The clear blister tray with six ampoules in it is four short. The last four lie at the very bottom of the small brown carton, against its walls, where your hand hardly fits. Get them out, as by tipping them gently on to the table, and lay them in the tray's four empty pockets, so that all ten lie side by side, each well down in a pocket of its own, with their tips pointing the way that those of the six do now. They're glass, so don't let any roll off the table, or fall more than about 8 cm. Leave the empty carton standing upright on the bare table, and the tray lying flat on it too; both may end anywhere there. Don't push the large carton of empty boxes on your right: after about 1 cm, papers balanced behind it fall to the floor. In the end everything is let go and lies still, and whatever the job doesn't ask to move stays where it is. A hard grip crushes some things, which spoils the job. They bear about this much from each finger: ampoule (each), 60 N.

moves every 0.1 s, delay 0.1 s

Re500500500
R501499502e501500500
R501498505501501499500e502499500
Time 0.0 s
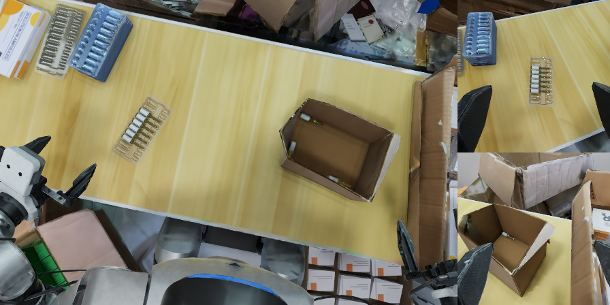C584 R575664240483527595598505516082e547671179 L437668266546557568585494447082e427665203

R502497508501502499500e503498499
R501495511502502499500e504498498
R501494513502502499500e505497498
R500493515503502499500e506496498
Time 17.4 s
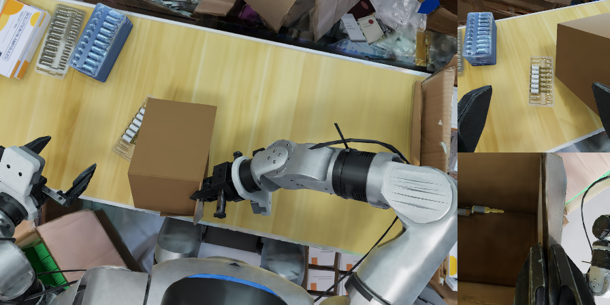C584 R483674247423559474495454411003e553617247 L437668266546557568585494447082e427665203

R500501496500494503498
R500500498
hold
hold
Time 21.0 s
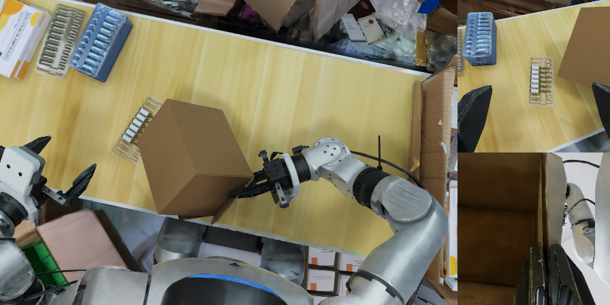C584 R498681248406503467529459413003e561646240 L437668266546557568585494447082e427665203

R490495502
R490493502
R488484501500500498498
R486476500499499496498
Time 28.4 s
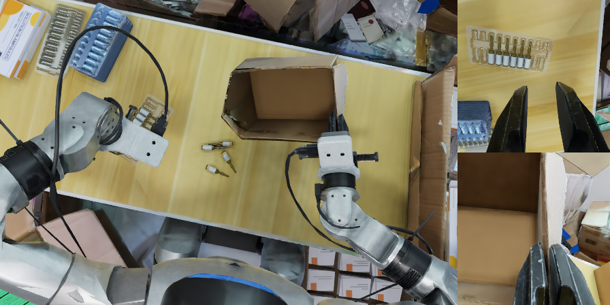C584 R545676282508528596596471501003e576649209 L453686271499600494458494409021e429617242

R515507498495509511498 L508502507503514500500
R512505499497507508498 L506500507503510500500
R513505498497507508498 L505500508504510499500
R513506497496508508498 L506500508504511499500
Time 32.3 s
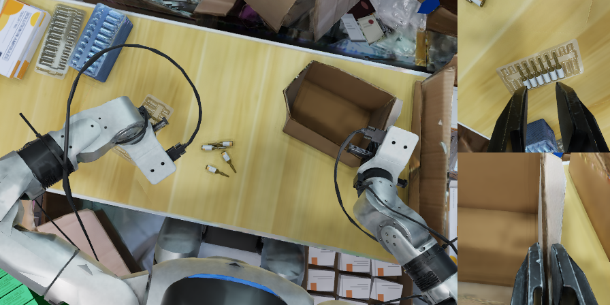C584 R568695273528569567593500462010e577645205 L461691273500600499417499444021e428627245

R497503499
R498503499
R499502499
R499502499
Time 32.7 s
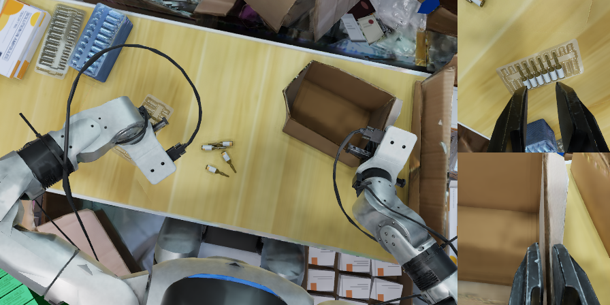C584 R567695273527569567593500463006e577645205 L461691273500600499417499444021e428627245

R500501499499500500524
R500500500500500500524
R500500500500500501514
hold
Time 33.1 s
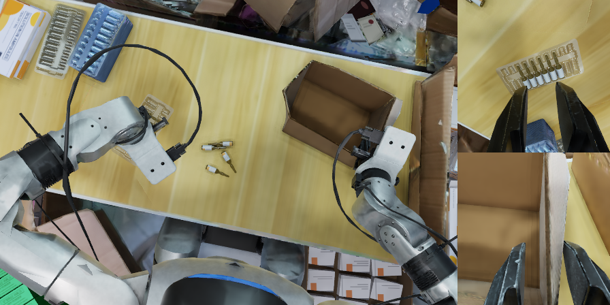C584 R567695273527569567593500463029e577645205 L461691273500600499417499444021e428627245

hold
hold
hold
R500496497500501500517
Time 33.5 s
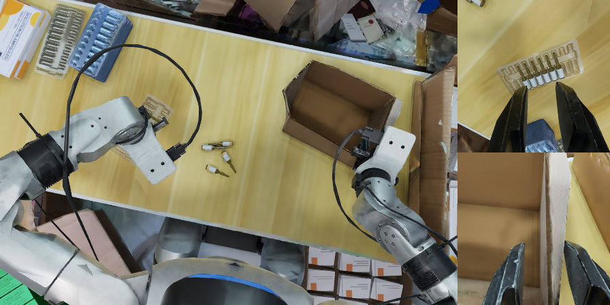C584 R567696272526570567593500463029e577645205 L461691273500600499417499444021e428627245

R499493495500501500517
R495484491500500500510
R493477488
R493467489
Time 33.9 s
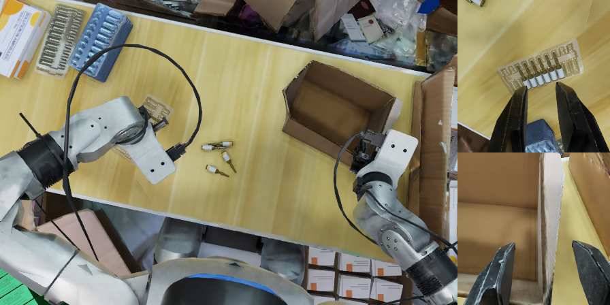C584 R567692269527570566593499462046e578641203 L461691273500600499417499444021e428627245

R492461491
R494472496e501481495
R494488498e500495496
R496498500
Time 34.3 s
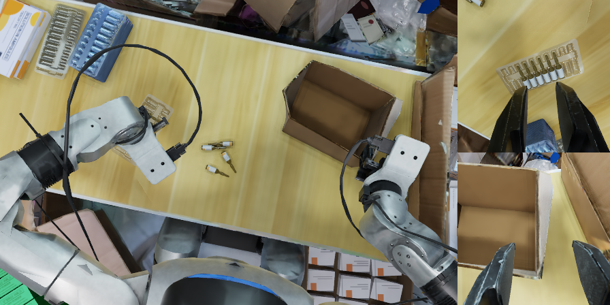C584 R565682267527570566593500462046e579633201 L461691273500600499417499444021e428627245

R498498501
R499500500
hold
hold
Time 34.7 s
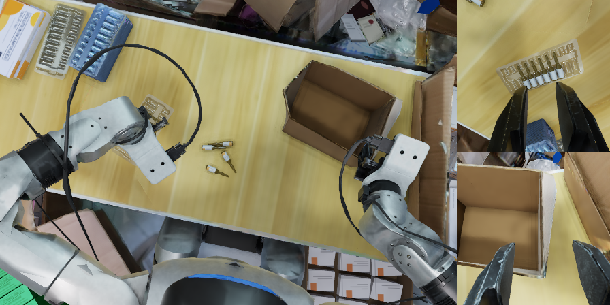C584 R565681267527570566593500463046e579634201 L461691273500600499417499444021e428627245

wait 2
L499500501e500500500
L498500502501498500500e499499499
L495498503502497501500e499497498
L492497504502494501500e498495496
L490496504502493501500e497494495
L487497505503491500500e496494494
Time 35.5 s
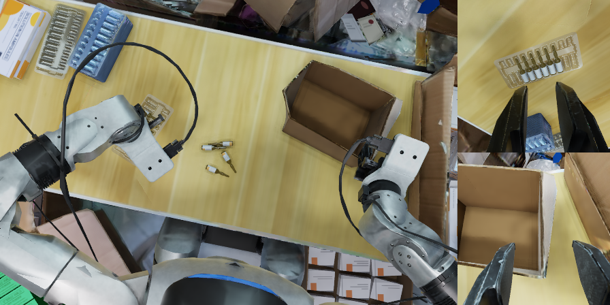C584 R565682267527570566593500463046e579634201 L458690275498600502420500440021e427626244

L485496505503488500500e495493492
L483495505503486499500e494493490
L481495505503484499500e493493489
L478495505504483498500e492494487
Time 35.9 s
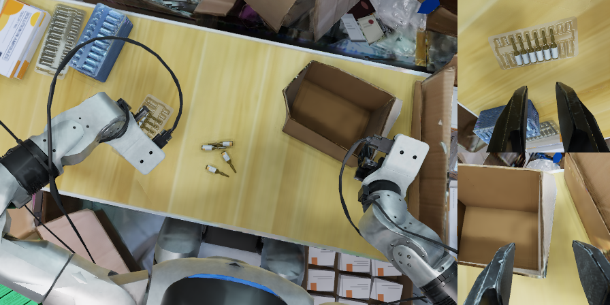C584 R565682267527570566593500463046e579634201 L453688278498600508430504428021e425623241

L477496505505481497500e492495486
L478497504505479495500e492496485
L477499502504478494500e492498484
L478501500504477493500e491501484
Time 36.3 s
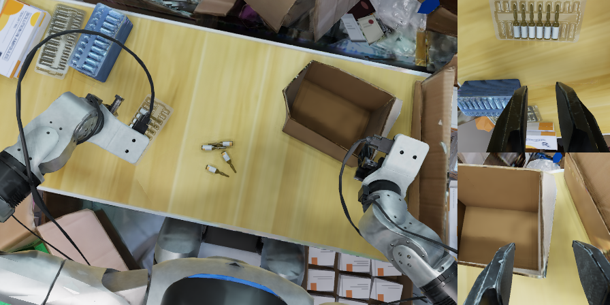C584 R565682267527570566593500463046e579634201 L445685281501599516450514414021e422622235

L479503500504476491500e491504484
L483504501504476489500e492507484
L486506500504476488500e492511485
L490511499503476486500e491517486
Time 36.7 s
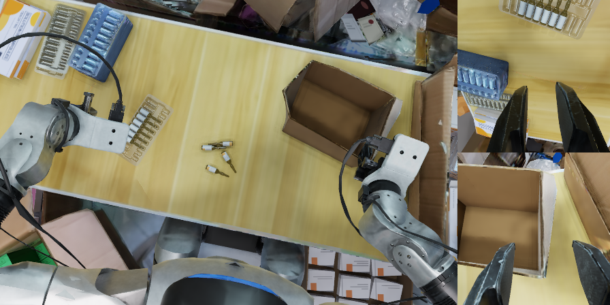C584 R565682267527570566593500463046e579634201 L438684282508596525479526406021e419625229

L494521493499476485500e492522488
L500533485493478484500e494525492
L506536484492480484500e496525495
L516532489493482483500e498526498
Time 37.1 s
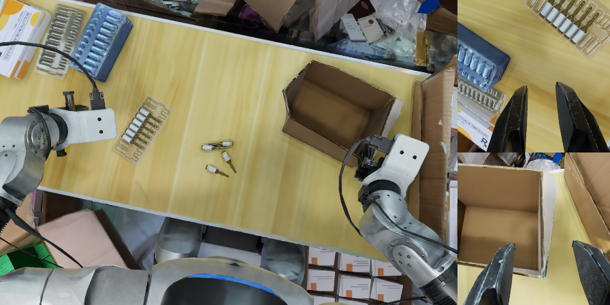C584 R565682267527570566593500463046e579634201 L438690282520593531513529405021e416633226

L525530491493486483500e500527503
L534531491491489483500e503528507
L541530490489492484500e506528512
L548529488488496485500e508527516
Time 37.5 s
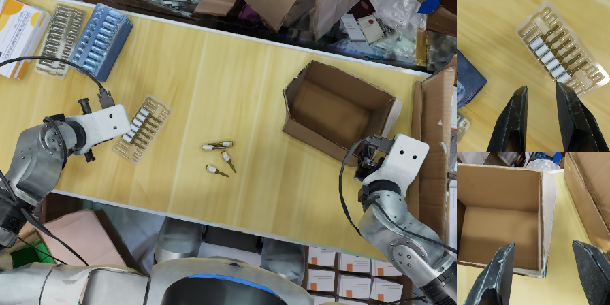C584 R565682267527570566593500463046e579634201 L450699282537588530534518408021e417643227

L553527485487499487500e511525519
L557523482487503489500e514522522
L558519479487506492500e516519525
L557516475488510494500e518515527
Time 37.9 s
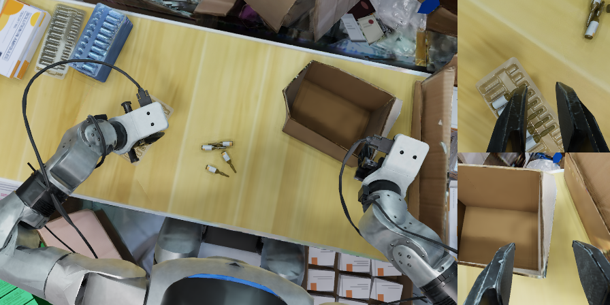C584 R565682267527570566593500463046e579634201 L471706279552583520534501406021e422652235

L554514471488513498500e520511528
L550511469489515501500e522507530
L543510467491517504500e524503530
L534510466493518507500e524499528
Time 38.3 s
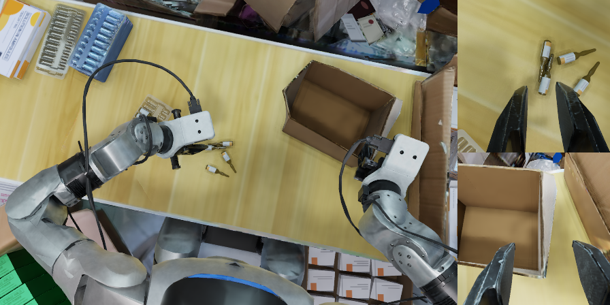C584 R565682267527570566593500463046e579634201 L491708272556583502518490402021e431656246

L525509466495519510500e525496527
L517509469498519512500e525493526
L509509471500519514500e525490524
L502509475501519515500e525487522
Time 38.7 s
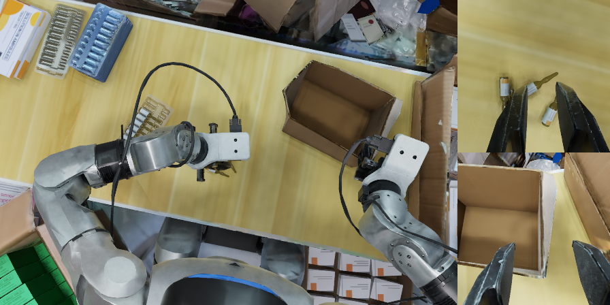C584 R565682267527570566593500463046e579634201 L501710262546588489496490401021e440654256

L495509480503518516500e525485519
L489509486505517517500e523484517
L484508491506515518500e522484514
L483505496507513517500e521484512
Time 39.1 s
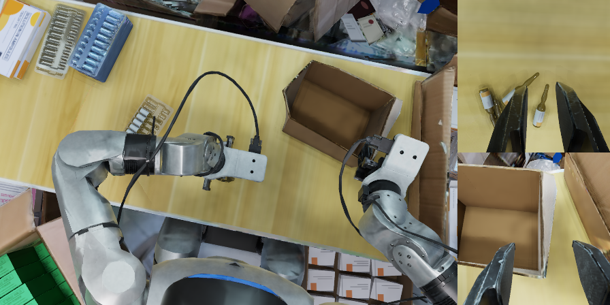C584 R565682267527570566593500463046e579634201 L500712258527596487477494403021e449649262

L481504500507512516500e518484510
L480503503507510515500e515485508
L481502505507509513500e513486506
L482501506507507511500e511488504
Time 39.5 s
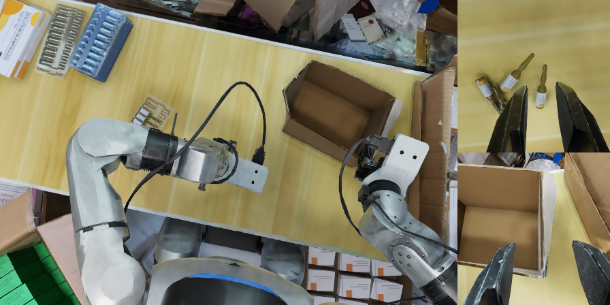C584 R565682267527570566593500463046e579634201 L495712259509599494465497406021e456645266

L484500506506506509500e508489503
L487499505505504507500e506492502
L491499504503503505500e504495501
L494499503502501503500e502497501
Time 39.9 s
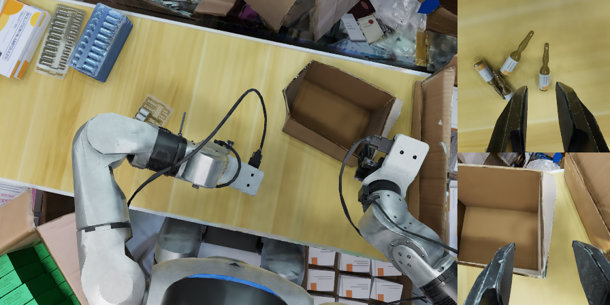C584 R565682267527570566593500463046e579634201 L492712261501600499460500408021e458642267

L497499502
L497499502
L498499502
L498499502
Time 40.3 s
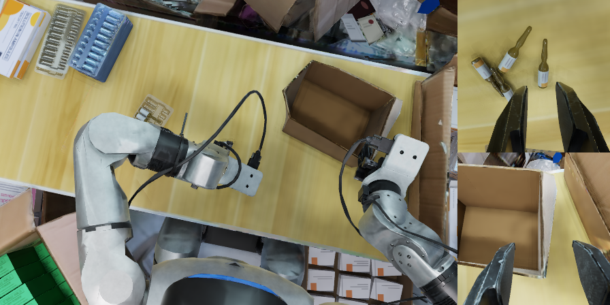C584 R565682267527570566593500463046e579634201 L491712261500600500459500409021e459642267

L498499501
hold
hold
hold
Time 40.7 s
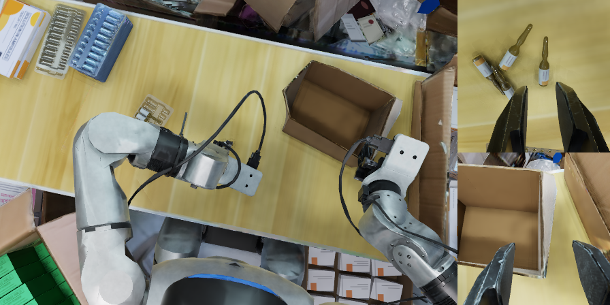C584 R565682267527570566593500463046e579634201 L491712261500600500459500409021e459642267

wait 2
L499506500
L498512498500501500500
L499516498
L501515499
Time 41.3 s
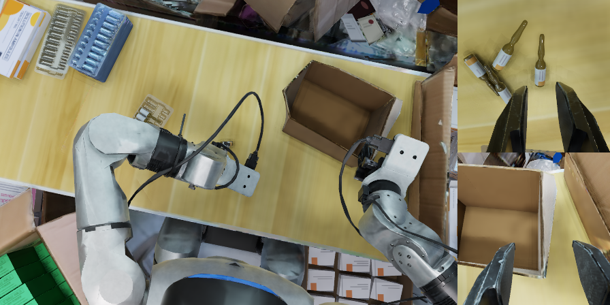C584 R565682267527570566593500463046e579634201 L490715260499600500459499409021e459643266

L501513500
L501511500
L501509500
L502506499
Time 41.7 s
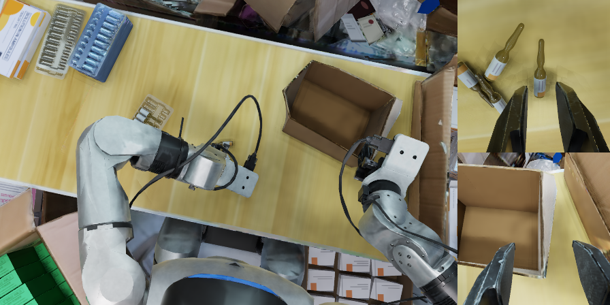C584 R565682267527570566593500463046e579634201 L489718260499600500459499409021e459645266

L502505499
L502503499499501500492
L501502499499501500492
L501502499500501500495
